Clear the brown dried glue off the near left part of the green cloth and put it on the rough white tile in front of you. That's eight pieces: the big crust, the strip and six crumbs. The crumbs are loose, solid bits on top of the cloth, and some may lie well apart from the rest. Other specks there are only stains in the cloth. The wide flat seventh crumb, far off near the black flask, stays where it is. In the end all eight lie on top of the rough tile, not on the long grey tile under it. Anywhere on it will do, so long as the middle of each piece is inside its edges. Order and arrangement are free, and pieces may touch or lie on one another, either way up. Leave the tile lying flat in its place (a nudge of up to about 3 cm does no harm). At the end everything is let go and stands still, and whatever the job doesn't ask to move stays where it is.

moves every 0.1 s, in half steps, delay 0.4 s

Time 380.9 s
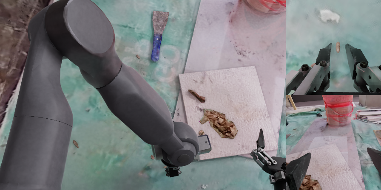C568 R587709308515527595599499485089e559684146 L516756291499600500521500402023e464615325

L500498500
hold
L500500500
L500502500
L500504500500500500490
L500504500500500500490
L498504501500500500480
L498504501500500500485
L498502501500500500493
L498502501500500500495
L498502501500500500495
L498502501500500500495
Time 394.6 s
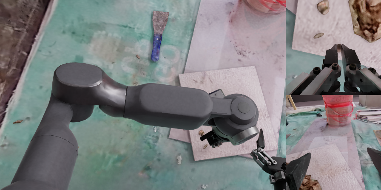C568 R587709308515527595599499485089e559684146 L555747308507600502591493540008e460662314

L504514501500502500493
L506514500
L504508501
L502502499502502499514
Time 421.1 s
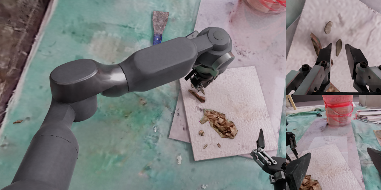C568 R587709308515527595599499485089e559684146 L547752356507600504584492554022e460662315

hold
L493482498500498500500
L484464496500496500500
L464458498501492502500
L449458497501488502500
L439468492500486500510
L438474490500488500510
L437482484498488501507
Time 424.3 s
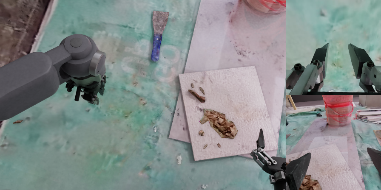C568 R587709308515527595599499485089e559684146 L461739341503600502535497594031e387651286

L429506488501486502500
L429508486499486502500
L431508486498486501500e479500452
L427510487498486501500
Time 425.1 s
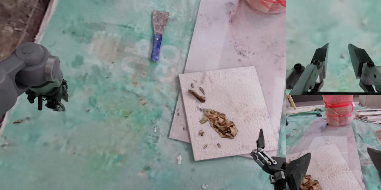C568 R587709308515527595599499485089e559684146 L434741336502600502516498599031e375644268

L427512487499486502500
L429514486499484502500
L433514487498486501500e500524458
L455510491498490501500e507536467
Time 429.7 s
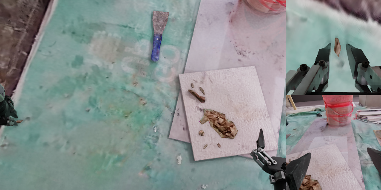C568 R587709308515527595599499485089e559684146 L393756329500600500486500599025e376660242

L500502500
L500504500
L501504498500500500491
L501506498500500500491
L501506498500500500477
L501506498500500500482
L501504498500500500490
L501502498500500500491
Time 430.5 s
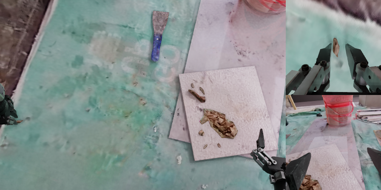C568 R587709308515527595599499485089e559684146 L393757329500600500486500599020e376660242

L501502498500500500491
L501502498500500500491
hold
hold
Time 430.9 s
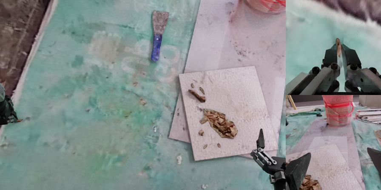C568 R587709308515527595599499485089e559684146 L393757329500600500486500599009e376660242

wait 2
L508484498498502501491
L515466500
L533452507502506499491
L549448510503510497491
L561456507501512498491
L562462510502510499491
L568470511502510499491
L570474510502512499491
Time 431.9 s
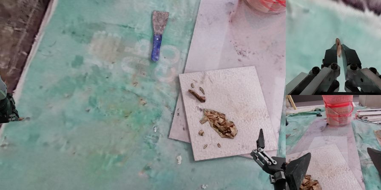C568 R587709308515527595599499485089e559684146 L397751329500600500489500599009e375659243

L572476509501512498491e497484539
L570476510501510498491e500486540
L568480511502510499491
L571482507500510500491
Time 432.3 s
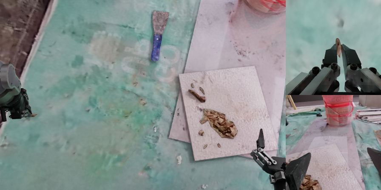C568 R587709308515527595599499485089e559684146 L410745330501600500495500600009e375657246

L574484509500512500491
L574484509501512498491
L574486509501510498491e510496545
L573486507501510498491
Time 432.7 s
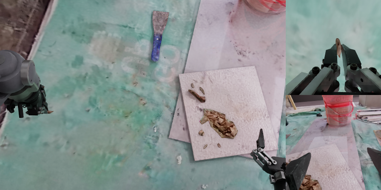C568 R587709308515527595599499485089e559684146 L425741332502600500503500600009e376657255

L570486510502510499491
L571488507502510499491
L573490507502510499491
L573492507499510498491
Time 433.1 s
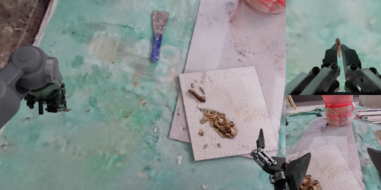C568 R587709308515527595599499485089e559684146 L438739333503600501509499600009e379659262

L571492507499512498491
L567492509502510499491
L569492506502510499491
L569494506500510500491
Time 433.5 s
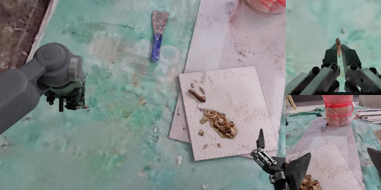C568 R587709308515527595599499485089e559684146 L452737334504600501515498599009e383659272

L567494509500508500491
L567496509500508500491
L567496509499510498491
L567498507501510498491
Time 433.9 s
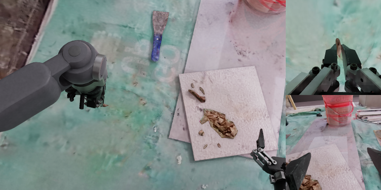C568 R587709308515527595599499485089e559684146 L467736336505600502522497597009e389659283

L566498509502508499491
L567500507500508500491
L566498509500508500491
L565500507500508500491
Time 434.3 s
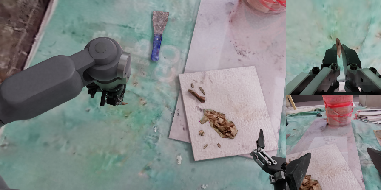C568 R587709308515527595599499485089e559684146 L482736337506600502529497596009e398659293

L567500509500510500491
L566502509500510500491
L564502510502508499491
L564504510502508499491
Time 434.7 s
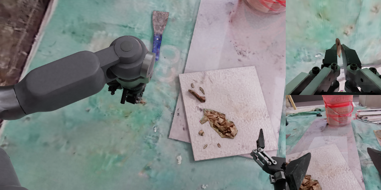C568 R587709308515527595599499485089e559684146 L496736339507600502535496594009e408661301

L566506509500508500491
L566506511500508500491
L564506512500508500491
L564508510502508499491
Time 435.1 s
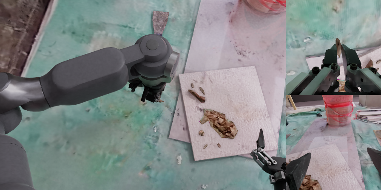C568 R587709308515527595599499485089e559684146 L510737340508600502541495591009e419662307

L564510512502508499491
L564510510500508500491
L562512512500508500491
L563514514502508499491
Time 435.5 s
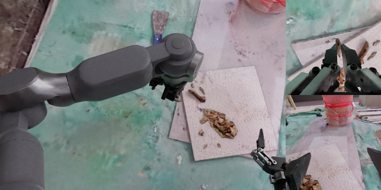C568 R587709308515527595599499485089e559684146 L525738341509600502547494588009e432664311

L560518513502508499491
L557520510500506500491
L532514509
L524514509502502501491
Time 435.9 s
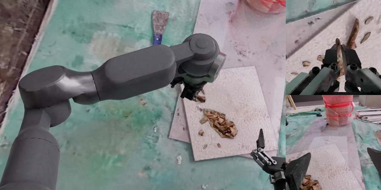C568 R587709308515527595599499485089e559684146 L539741342510600501553494585009e445666312

L526516511502504499491
L530516503500506500491
L521516506
L510510505
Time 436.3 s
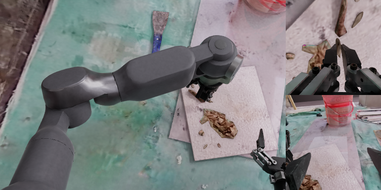C568 R587709308515527595599499485089e559684146 L550745344510599502556493582009e457667312

L503510503
L503512503500502500491
L504514501
L502516501
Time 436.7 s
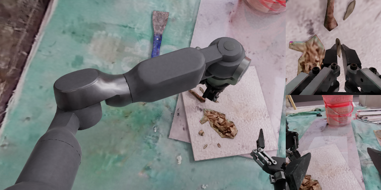C568 R587709308515527595599499485089e559684146 L555747344510599502559493581009e462667311

L504516501
L504514501500502500491
L502510501
L498504501500500500514
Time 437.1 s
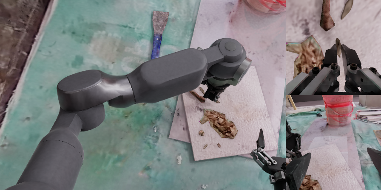C568 R587709308515527595599499485089e559684146 L556750345511599502559492580009e463668311

L498502501500500500514
L498500501500500500511
hold
hold
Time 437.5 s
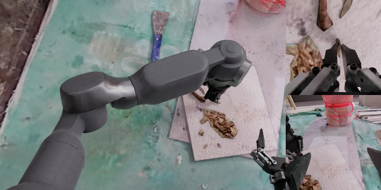C568 R587709308515527595599499485089e559684146 L557752345511599502560492580010e465669310

hold
hold
hold
hold
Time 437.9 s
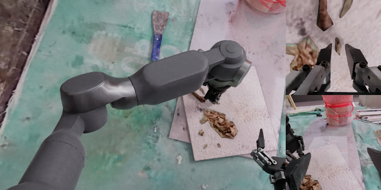C568 R587709308515527595599499485089e559684146 L557752345511599502560492580021e464668310

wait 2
L498484499501508502500
L494468500502514501500
L485452507505524503500
L476450505507532504500
L468452504507536504540
L461458502506536505540e458460526
L457464503505534503540e453458523
L454466506507536504538
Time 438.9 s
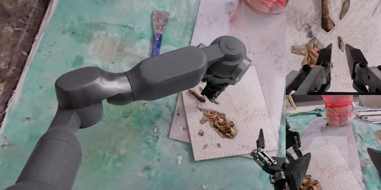C568 R587709308515527595599499485089e559684146 L554746345509600502570492571021e461665312

L452472500507536504526
L451474498507536502515
L449476499505536503505
L450478501506536505500
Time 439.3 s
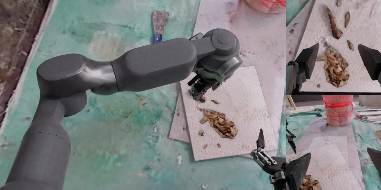C568 R587709308515527595599499485089e559684146 L545738345507600503586492550067e453659317

L449480499506534505500e450460509
L448482499506534505500e447456506
L447482504507536504500
L448484499505536503500
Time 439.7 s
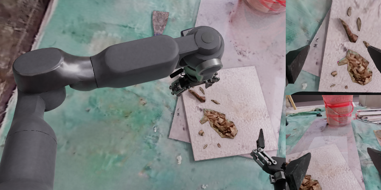C568 R587709308515527595599499485089e559684146 L534733345505600506597493525087e442654318

L448486499505536503500
L450486501507532502500
L470492499505520503500e471456502
L477494499502518501500e481450506
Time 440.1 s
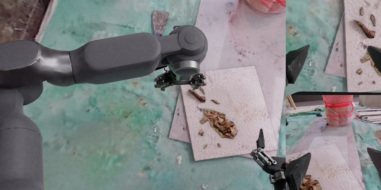C568 R587709308515527595599499485089e559684146 L522730345504600508600496496087e431646318

L471490502503520503500
L468492504503516503500
L481494500502514501500
L484496501502510501500e486460502
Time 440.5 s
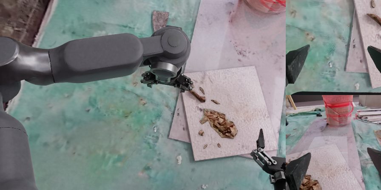C568 R587709308515527595599499485089e559684146 L515728345505599511598498479087e423642317

L485496500502508499500e491454505
L482494503502508501500
L484496501501506502500
L487496500500506500500
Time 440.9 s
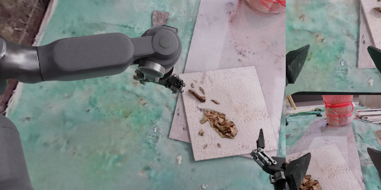C568 R587709308515527595599499485089e559684146 L509727345504599512595500468087e419637317

L490496503e494472502
L496498501e501474504
hold
hold
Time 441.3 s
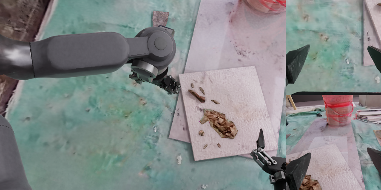C568 R587709308515527595599499485089e559684146 L506727345504599512593501463087e417631317

hold
hold
hold
hold
